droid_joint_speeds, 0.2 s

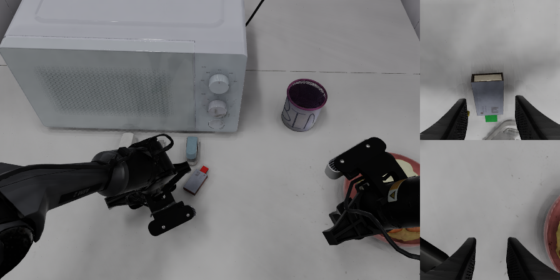R joints 18 65 -45 4 52 -15, 232 -216 176, 29 19 -94, 52 -86 -1, 27. L joints -41 116 -66 24 42 95, 330 117 35, 27 15 -95, -49 87 0, 42. Camera 5 6 708, 56 -1 -83, 1 -100 2

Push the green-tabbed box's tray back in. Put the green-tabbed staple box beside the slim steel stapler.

[0.00, 0.00, 0.00, 0.00, 0.00, 0.00, 0.72, 0.07, -0.38, 0.18, -0.20, 0.13, -0.33, 0.58]
